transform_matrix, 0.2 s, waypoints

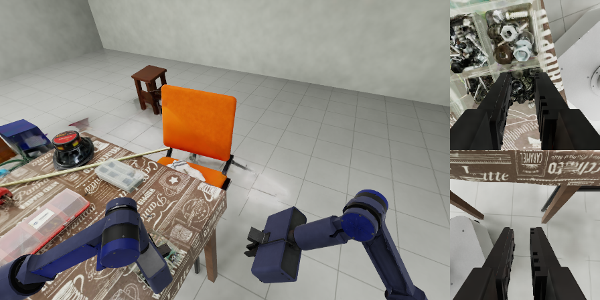R 538 -72 111, 23 52 -82, 91 -41 0, 10. L 510 178 45, 0 0 -100, -72 -69 0, 14. Base. Camera 290 -2 657, 76 -1 -65, 0 -100 1
right matrix: 0.337 0.913 0.228 0.538 0.750 -0.407 0.522 -0.072 0.569 -0.005 -0.822 0.111; gripper: 0.010
left matrix: 0.690 -0.724 -0.004 0.510 -0.724 -0.690 0.001 0.178 -0.003 0.002 -1.000 0.045; gripper: 0.014
base: 0.000 0.000 0.000

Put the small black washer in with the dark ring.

right matrix: 0.338 0.913 0.229 0.538 0.749 -0.408 0.523 -0.072 0.571 -0.005 -0.821 0.111; gripper: 0.009
left matrix: 0.680 -0.733 -0.003 0.510 -0.733 -0.680 0.002 0.179 -0.004 0.001 -1.000 0.045; gripper: 0.015
base: 0.000 0.000 0.001
